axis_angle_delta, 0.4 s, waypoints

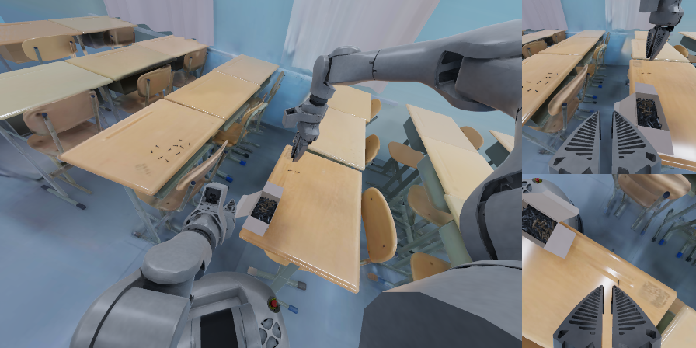R 564 -361 118, 0 0 -100, 99 -10 0, 16. L 384 -56 120, 73 -34 -60, -43 -90 0, 23. Base. Head -18 48. Camera 53 8 613, 63 -29 -72, -26 -95 17

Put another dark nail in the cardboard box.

right position: 3.2 -1.9 -7.1; rotation: -0.07 -0.11 0.99 4.7; gripper: 2.2
left position: 0.0 0.0 0.0; rotation: 0.16 0.69 0.71 0.1; gripper: 2.4
base: 0.0 0.0 0.0
head: 0.0 -0.1
